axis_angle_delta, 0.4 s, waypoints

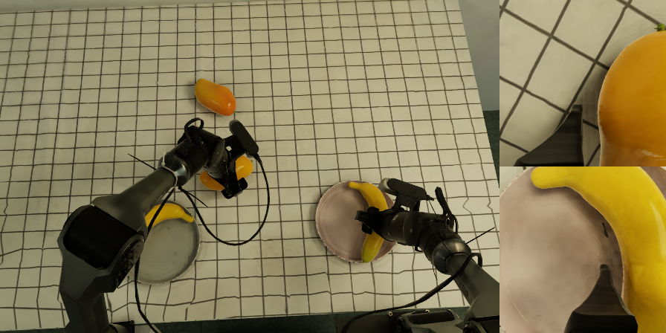R 215 -264 26, 24 8 -97, -32 -94 -16, 51. L 345 61 27, 11 -16 -98, -87 -50 -1, 82. Camera 23 19 972, 33 -1 -94, -3 -100 0

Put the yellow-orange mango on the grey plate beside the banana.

right position: 3.3 4.0 6.7; rotation: -0.18 -0.39 0.90 15.1; gripper: 5.2
left position: -0.1 0.1 0.7; rotation: -0.63 0.04 0.77 1.0; gripper: 2.4
